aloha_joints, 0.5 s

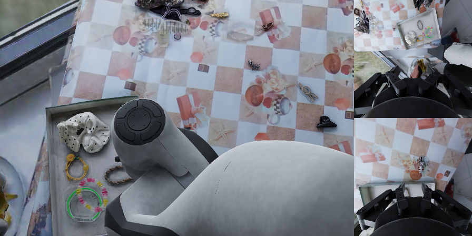R joints 17 4 31 -154 -4 156 82, 268 1 83, -1 -1 -100, -96 -27 2, 51. L joints -1 -41 -1 -152 0 113 45, 335 300 328, 3 1 -100, -100 4 -2, 85. Camera 86 -73 952, 34 5 -94, 14 -99 0
[-0.014, -0.721, -0.018, -2.661, 0.001, 1.965, 0.791, 1.00, 0.299, 0.069, 0.544, -2.682, -0.078, 2.726, 1.427, 0.60]

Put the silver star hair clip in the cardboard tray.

[-0.014, -0.721, -0.018, -2.661, 0.001, 1.965, 0.791, 1.00, 0.254, 0.159, 0.407, -2.844, -0.396, 2.976, 1.593, 0.60]
